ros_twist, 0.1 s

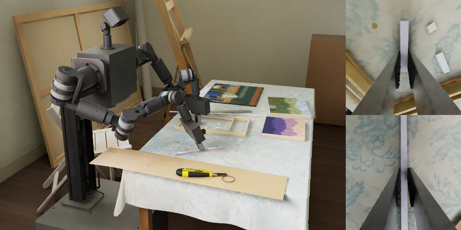R 489 0 19, 32 27 -91, 63 -77 -1, 9. L 377 328 16, 6 13 -99, 91 -41 0, 9. Camera 951 -1677 823, -32 88 -34, 94 34 0

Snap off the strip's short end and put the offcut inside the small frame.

right_twist: {linear: {x: 0.011, y: -0.010, z: 0.012}, angular: {x: 0.00, y: 0.00, z: 0.00}}
right_gripper: {position: 0.050}
left_twist: {linear: {x: 0.001, y: -0.011, z: 0.018}, angular: {x: -0.02, y: -0.01, z: -0.01}}
left_gripper: {position: 0.025}
